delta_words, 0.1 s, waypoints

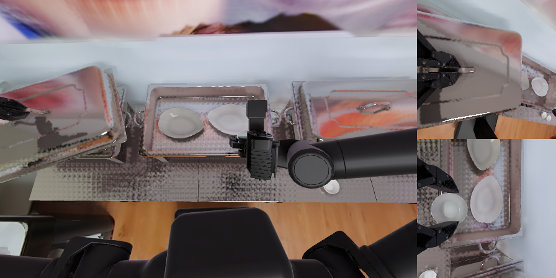R 114 619 216, 0 88 47, 100 1 -1, 64. L -568 483 261, 44 88 16, 33 0 -94, 10. Camera 903, -3 94 33, 100 3 0

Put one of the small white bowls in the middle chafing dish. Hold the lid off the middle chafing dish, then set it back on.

R left 30 down 20 away 20 tipaway 0 close 11 L up 1 away 1 cw 1 close 10
